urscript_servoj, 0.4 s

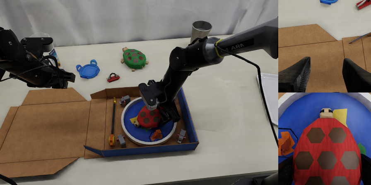R joints 33 114 -64 27 42 -95, 259 -35 47, -12 31 -94, 94 34 -1, 81. L joints -4 82 -47 -6 35 8, 317 259 164, 40 -6 -92, -17 -99 -1, 44. Camera -49 37 548, 63 -4 -78, -9 -100 -2
servoj([0.5811, 1.9924, -1.1126, 0.4697, 0.7409, -1.6621]) # right
rq_move(47) # right
servoj([-0.0748, 1.4335, -0.8262, -0.0986, 0.6195, 0.1453]) # left
rq_move(141) # left

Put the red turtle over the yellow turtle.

servoj([0.5264, 1.9992, -1.0784, 0.6004, 0.7291, -1.8286]) # right
rq_move(54) # right
